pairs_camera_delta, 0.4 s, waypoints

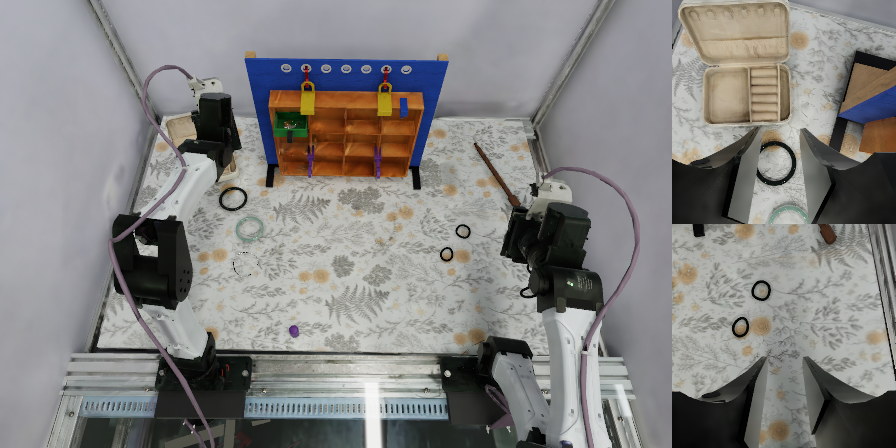R 360 28 857, 11 -40 91, 99 13 -6, 30. L -274 -206 1013, -25 -46 85, 96 -23 16, 34. Camera 981, 0 -50 -87

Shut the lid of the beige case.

R: position x=+0 y=+0 z=+0 rotation rx=+0.1 ry=+0.0 rz=+0.0 grip=-1 | L: position x=-30 y=-77 z=+147 rotation rx=+1.7 ry=-0.1 rz=-0.4 grip=+1
